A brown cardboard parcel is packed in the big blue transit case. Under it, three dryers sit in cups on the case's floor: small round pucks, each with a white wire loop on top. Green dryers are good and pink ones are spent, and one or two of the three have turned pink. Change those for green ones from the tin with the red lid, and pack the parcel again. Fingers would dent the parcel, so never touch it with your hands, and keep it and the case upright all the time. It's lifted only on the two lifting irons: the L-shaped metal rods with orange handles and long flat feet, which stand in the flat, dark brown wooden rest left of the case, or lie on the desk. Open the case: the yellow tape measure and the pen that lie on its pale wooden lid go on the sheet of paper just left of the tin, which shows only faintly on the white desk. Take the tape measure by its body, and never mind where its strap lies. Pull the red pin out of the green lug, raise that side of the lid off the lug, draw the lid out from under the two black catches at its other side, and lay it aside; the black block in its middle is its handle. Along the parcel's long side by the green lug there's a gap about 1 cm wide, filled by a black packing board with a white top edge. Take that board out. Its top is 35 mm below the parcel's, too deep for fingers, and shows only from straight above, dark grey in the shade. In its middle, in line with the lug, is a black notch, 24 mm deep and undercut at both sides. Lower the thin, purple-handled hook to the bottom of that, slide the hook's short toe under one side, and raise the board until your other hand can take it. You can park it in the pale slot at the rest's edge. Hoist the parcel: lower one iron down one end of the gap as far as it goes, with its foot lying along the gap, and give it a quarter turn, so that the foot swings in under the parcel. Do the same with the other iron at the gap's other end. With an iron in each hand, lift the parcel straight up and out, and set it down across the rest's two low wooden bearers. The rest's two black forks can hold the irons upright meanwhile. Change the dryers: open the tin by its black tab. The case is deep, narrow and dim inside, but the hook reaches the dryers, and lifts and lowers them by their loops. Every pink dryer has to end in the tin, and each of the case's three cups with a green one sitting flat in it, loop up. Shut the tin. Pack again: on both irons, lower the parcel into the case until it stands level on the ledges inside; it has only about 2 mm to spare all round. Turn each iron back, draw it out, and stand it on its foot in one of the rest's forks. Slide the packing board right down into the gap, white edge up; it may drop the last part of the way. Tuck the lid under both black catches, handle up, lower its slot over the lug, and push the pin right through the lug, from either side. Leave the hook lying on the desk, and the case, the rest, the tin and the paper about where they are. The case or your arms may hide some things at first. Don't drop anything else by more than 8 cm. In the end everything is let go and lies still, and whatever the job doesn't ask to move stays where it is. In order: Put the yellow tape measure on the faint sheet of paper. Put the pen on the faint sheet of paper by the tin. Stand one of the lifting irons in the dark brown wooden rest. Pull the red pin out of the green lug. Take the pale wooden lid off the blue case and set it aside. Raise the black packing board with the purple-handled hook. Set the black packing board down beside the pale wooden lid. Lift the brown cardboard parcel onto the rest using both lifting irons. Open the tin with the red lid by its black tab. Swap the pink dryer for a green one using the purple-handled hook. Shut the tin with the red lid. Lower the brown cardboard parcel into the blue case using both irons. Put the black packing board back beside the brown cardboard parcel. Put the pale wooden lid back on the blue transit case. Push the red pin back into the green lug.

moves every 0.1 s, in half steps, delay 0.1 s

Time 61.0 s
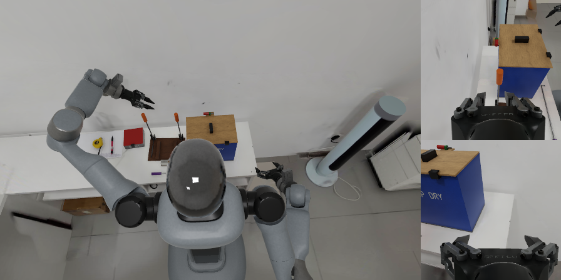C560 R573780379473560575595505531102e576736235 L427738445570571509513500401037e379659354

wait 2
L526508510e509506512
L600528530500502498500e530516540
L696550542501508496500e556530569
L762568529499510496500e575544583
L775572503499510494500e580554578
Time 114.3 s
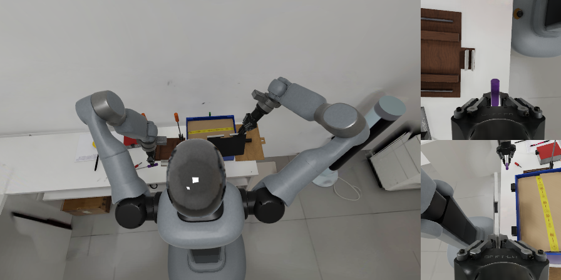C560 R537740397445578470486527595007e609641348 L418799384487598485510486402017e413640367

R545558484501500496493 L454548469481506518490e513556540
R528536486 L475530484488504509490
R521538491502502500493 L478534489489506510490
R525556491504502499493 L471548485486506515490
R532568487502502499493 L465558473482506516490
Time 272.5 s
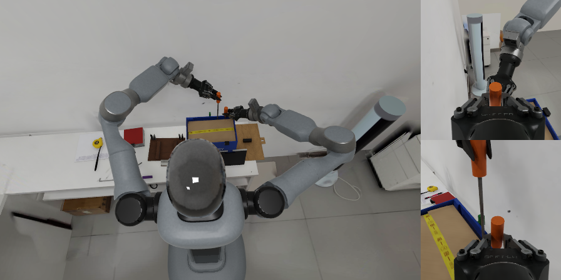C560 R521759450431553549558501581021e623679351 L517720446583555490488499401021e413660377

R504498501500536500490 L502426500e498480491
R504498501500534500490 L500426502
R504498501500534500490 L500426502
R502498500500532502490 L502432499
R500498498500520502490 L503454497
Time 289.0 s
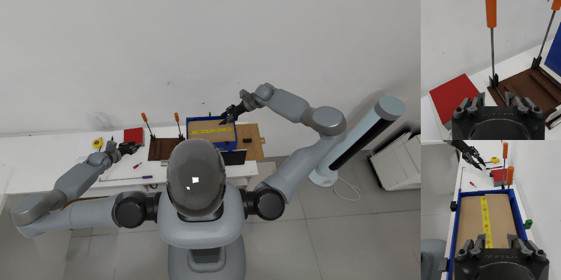C560 R516753429430572498501503600038e611663361 L395792416534565568589502454039e353692291

R573508480496498499500 L476554455491518504500
R547504491 L481538469493512503500
R550506489499500498500 L478536470495510505500
R560508479497498497500 L481542460493514504500
R571510478 L477552451491516504500
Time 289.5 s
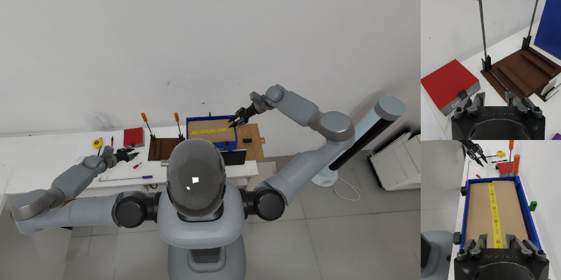C560 R531755424432573494498506600034e616664355 L390803407541570559581501442039e353690294

R550508487 L481534469493510503500
R533506489498500500500 L480536464493510503500
R530508487497500497500 L480542456495514503500
R536510488 L469554448493514504500
R540520481497500497494 L472546452493512504500
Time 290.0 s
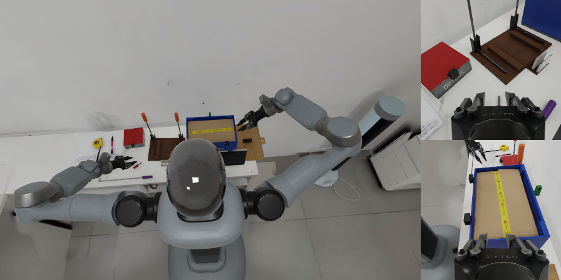C560 R541758420433574493498508600034e620666350 L386813397546573550574500433039e353686302

R541528473497498497494 L476538462493510504500e503494531
R533534473497498497495 L487522476496506501500
R524536475495498495500 L495506495
R515548471493496494500
R512558466494496492500e503522505
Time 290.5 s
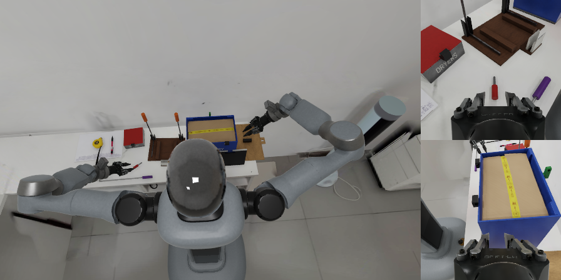C560 R549766414436576489496511599028e622668349 L383818391547576546571499429039e353685308

R506568466494496492500e500522510
R495558470493496494500
R496550474493496494500
R496540481495496495500
R498534483
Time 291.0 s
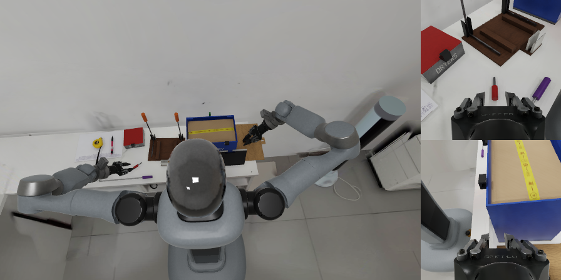C560 R549780408441579483493516599028e621671351 L383818391547575546571499429039e353685308

R498518491
R498516489499500498500
R498516491499498498500
R496518489
R497516493497498497500
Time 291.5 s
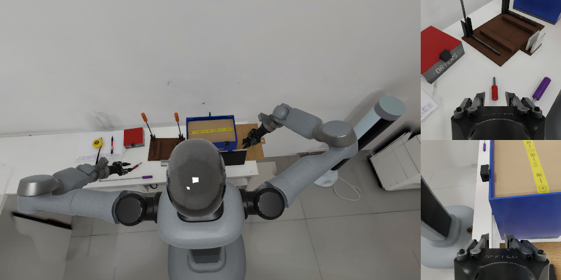C560 R549784406442580482492517598028e620672353 L383818391547575546571499429039e353685308

R499514496
R499512496
R501512494
R499512494
R499508496
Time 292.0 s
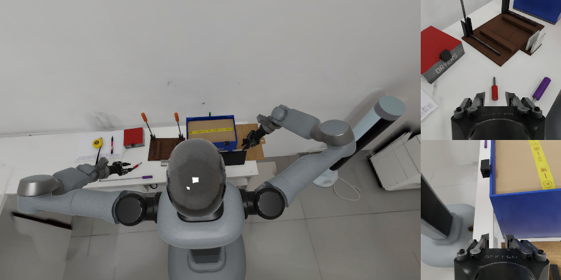C560 R549786405443580481493518598028e619673354 L383818391547575546571499429039e353685308

R499506496
hold
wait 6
R497510497
R493518496
R491520494
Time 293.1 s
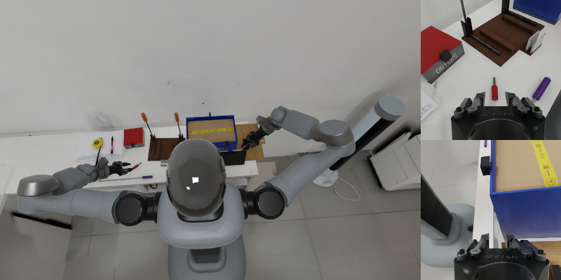C560 R548789404443580481493518598028e619673355 L383818391547575546571499429039e353685308

R493512496
R494510499
R494510499
R494510499
R496508501
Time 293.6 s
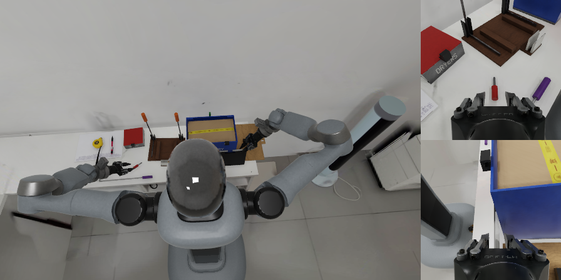C560 R546792403443580481492518598028e618675356 L383818391547575546571499429039e353685308

R496508501
R496508501
R497504503500500498471
R499500504500500498471
R500498502500500500482
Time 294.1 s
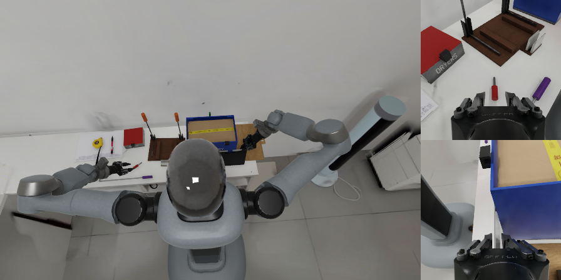C560 R545794403444581481492518598007e617675357 L383818391547575546571499429039e353685308

R501498502500500500493
R501498502500500500493
R501498502500500500493
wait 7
R500478490
R501458478
R510426465498500501493
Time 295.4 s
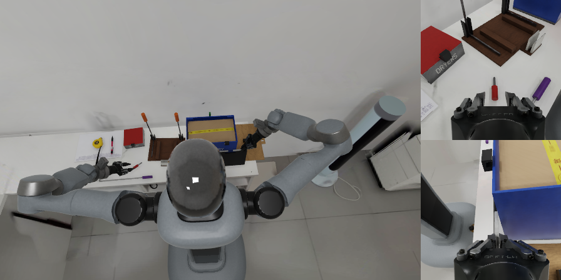C560 R546790402444581481492518598008e619673354 L383818391547575546571499429039e353685308

R519404455493498503493
R519390461493496504493
R516388467495496503493
R506386477495498503493
R496384483
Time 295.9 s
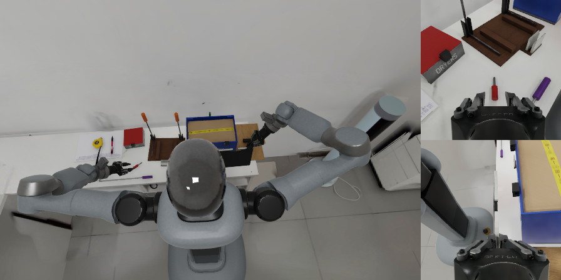C560 R550763391443578473488525596008e626666341 L383818391547575546571499429039e353685308

R489408495500500502493
R483430502
R480446506498500501493
R473446508
R460432523500502500493
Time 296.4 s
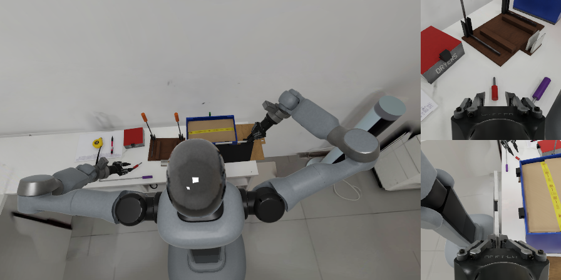C560 R546745391442577472488526596008e625660338 L383818391547575546571499429039e353685308

R442414536500504500493
R448428537e462448532
R464452533500502500493e465456527
R473468535
R472468539500502500493
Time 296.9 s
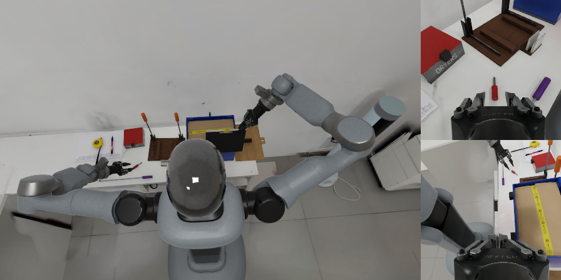C560 R534729400441576472490527596008e618651345 L383818391547575546571499429039e353685308

R470472550504502501493
R471476561506502501493
R470478565506502499493
R479484544e465480527
R481490545506500499493e465482525
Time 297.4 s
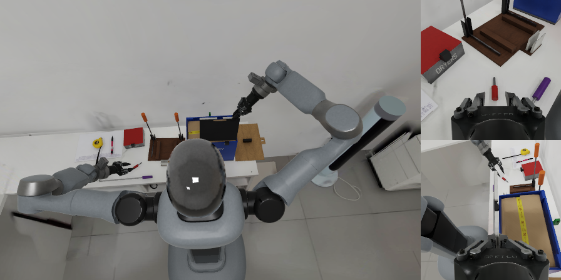C560 R526722412440576476490523597008e609647353 L383818391547575546571499429039e353685308

R484494560509502498493
R477490571511502498493
R482492549508502500493
R484496552508502500493
R481500563511500498493
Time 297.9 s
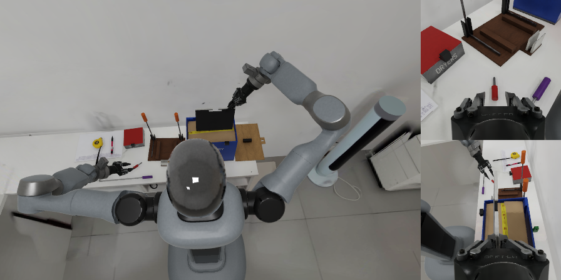C560 R522721426441579482491516598008e601645360 L383818391547575546571499429039e353685308

R475500572513500497493
R484500550511502498493
R489504545511502498493
R489508547509500498493
R488506534506500499493
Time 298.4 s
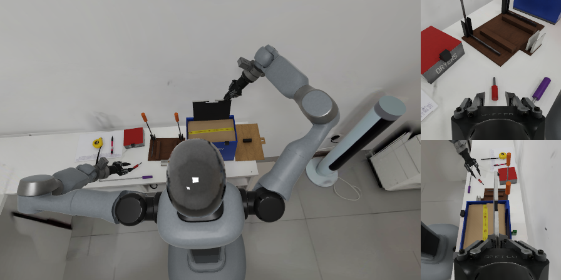C560 R517721440442581490491506599008e594646366 L383818391547575546571499429039e353685308

R494514525506502499493
R497518522506502499493e488496505
R496520518504500499493e486496507
R500512510
R501510506
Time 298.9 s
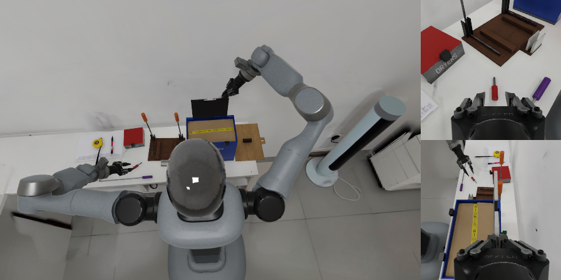C560 R516724444443582493492502600008e591646369 L383818391547575546571499429039e353685308

R501516502
R501518502
R502516500
R502516500
R502514500
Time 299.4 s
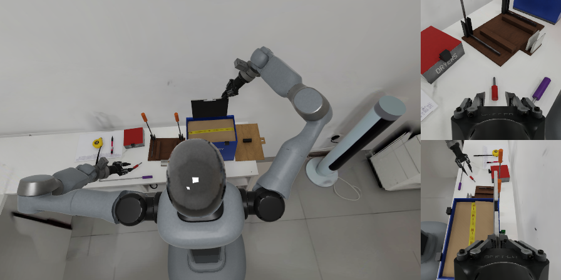C560 R516727445443582494492502600008e591647369 L383818391547575546571499429039e353685308

R502514499
R502510499
R502506499
R502504500
hold
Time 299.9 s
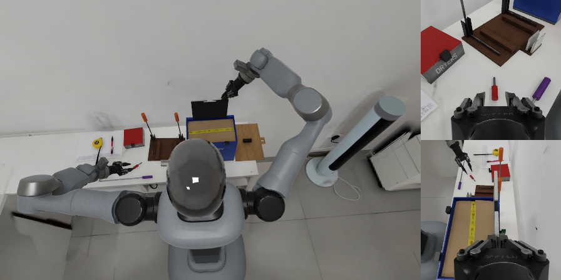C560 R516729445443582494492502600008e591648370 L383818391547575546571499429039e353685308

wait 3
R503506503502502499493
R503510503504502499493
R502512499
R500510498
R500512500
R502514500
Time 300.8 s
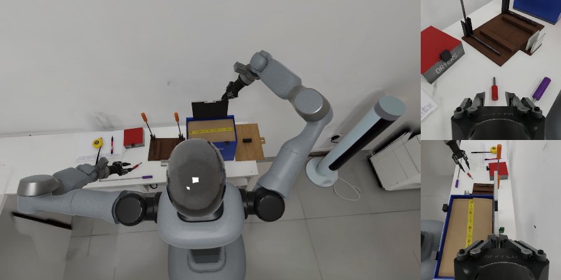C560 R516732446443582496493500600008e591649370 L383818391547575546571499429039e353685308

R502514499
R500512500
R500508500
R500508498
R500510500
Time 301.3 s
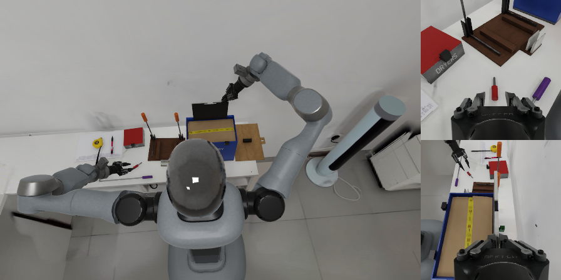C560 R516734446443582496493500600008e592650370 L383818391547575546571499429039e353685308

R500508498
R500508498
R500506500
R500504500
hold
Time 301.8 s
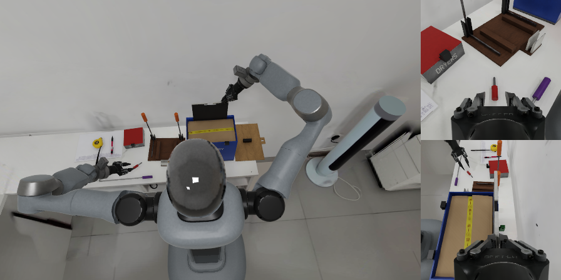C560 R516736445443582496493500600008e592650371 L383818391547575546571499429039e353685308

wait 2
R502514500
R502528499
R501542494
R499548494
R501552494
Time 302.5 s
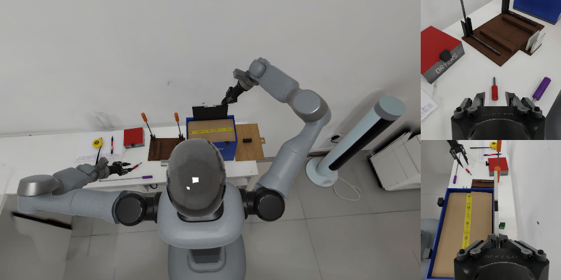C560 R516743446443582496493500600008e592653372 L383818391547575546571499429039e353685308

R501552496
R501552496
R501552496
R499534496
R499528496
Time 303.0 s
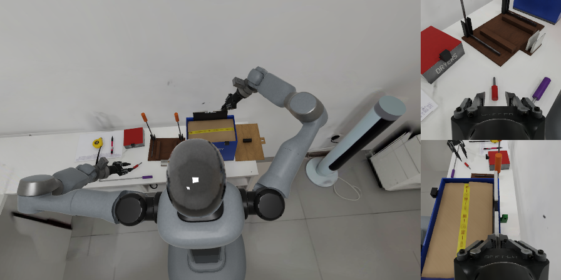C560 R517755445443582496493500600008e592658374 L383818391547575546571499429039e353685308

R498528500
R499532498
R500526500
R500520502
R500516502
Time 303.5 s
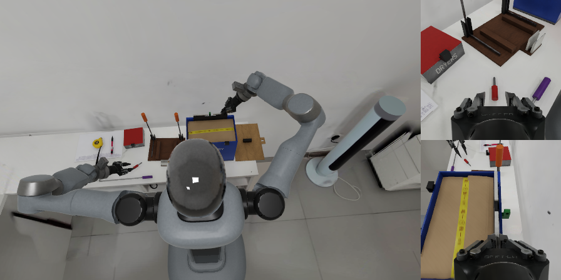C560 R516761445443582496493500600008e592661375 L383818391547575546571499429039e353685308

R498512501
R498510501
R498512501
R500512502
R500510500
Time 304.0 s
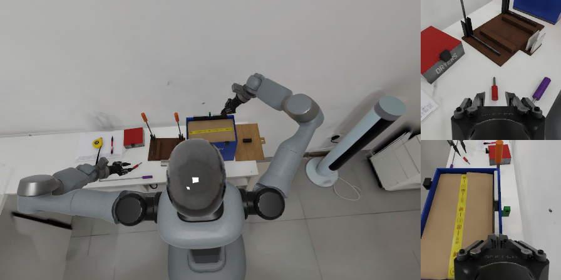C560 R516764445443582496493500600008e591662376 L383818391547575546571499429039e353685308

R500506500500500500515
R498502500500500500515
R500500500500500500512
R500500500
hold
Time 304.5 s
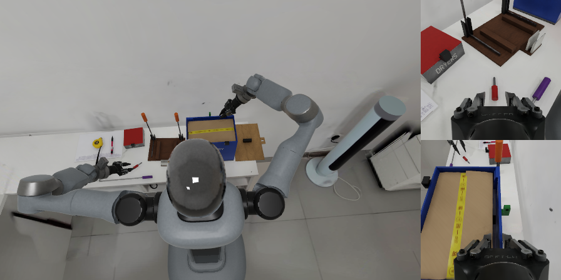C560 R516765446443582496493500600021e591663376 L383818391547575546571499429039e353685308

hold
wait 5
R504482501
R508462500
R511456505502504500500
R514464503502508500500
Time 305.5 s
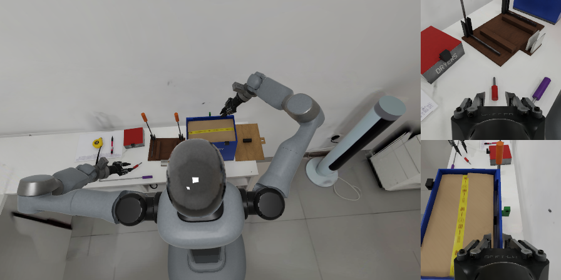C560 R518760446443582496493500600021e593660374 L383818391547575546571499429039e353685308

R526472496502514500500
R539474491503520503500
R557482485503528503500
R565490478503534503500
R542494479503522505500
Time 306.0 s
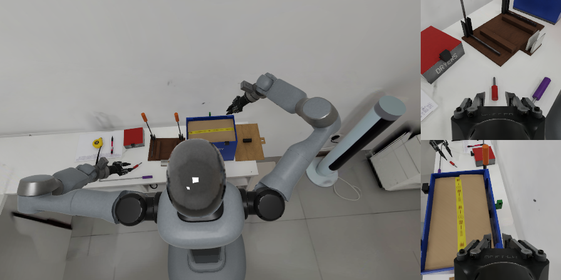C560 R529755445443581512515496599021e605657363 L383818391547575546571499429039e353685308

R542500479503522505510e558512444
R556506480503532505510
R563512476504538507513
R555518474504538507508
R547528474503536507511
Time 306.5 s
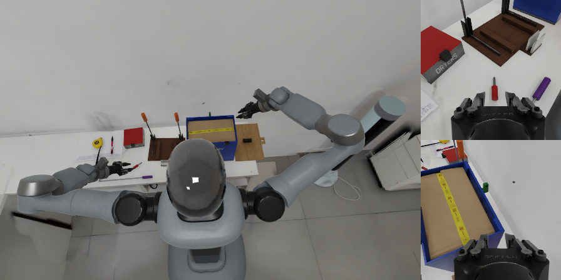C560 R543757441446578531543494590035e620661347 L383818391547575546571499429039e353685308

R542532477503536507508
R536540478502536509512
R532544479502536511509
R529554480500536510513
R529560480499536512509
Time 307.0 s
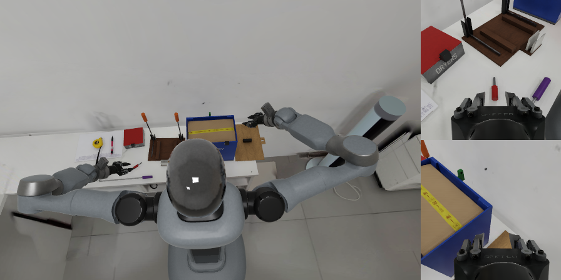C560 R554767438455573551571495570051e630670334 L383818391547575546571499429039e353685308

R527566482497534512514
R526570484495532511510
R515548489498520508506
R514552491499520506511
R515562495499526506510
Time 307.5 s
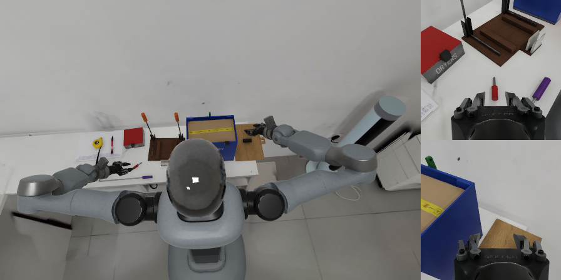C560 R560781437463569562587502549067e631677332 L383818391547575546571499429039e353685308

R513566489495522503507
R508566492498522501500
R506568499500524500500
R505578495497524497500
R505574497497522497500
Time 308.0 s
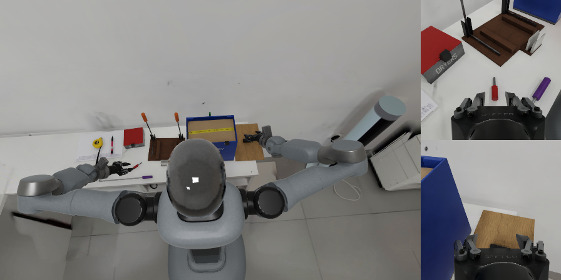C560 R563798437478570568596504527074e628682341 L383818391547575546571499429039e353685308

R500564498499518498500e474532551
R502554499499516496500
R500544500499514496500
R498534501500510498500
R500528502500508500500
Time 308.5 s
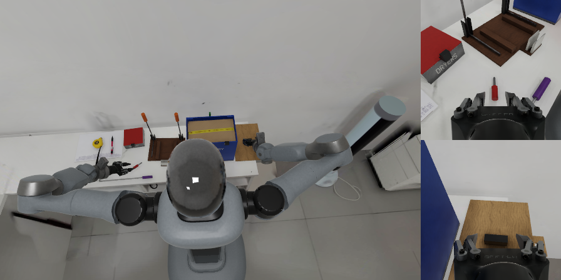C560 R564811437489571570599501514074e622688353 L383818391547575546571499429039e353685308

R502522500500506498500e473498537
R501516502500506498500e470490538
R500512502
R501510502500504498500
R502512500
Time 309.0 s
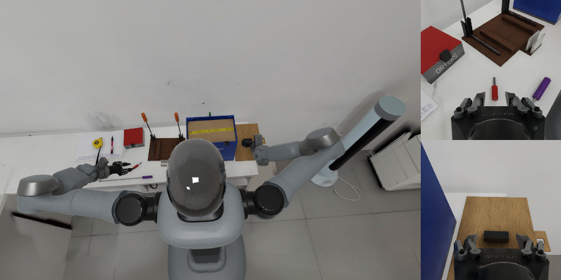C560 R564816437494571571600500508074e617688359 L383818391547575546571499429039e353685308

R500512500498504500500e478496526
R501510502e475492529
R497504505
hold
hold
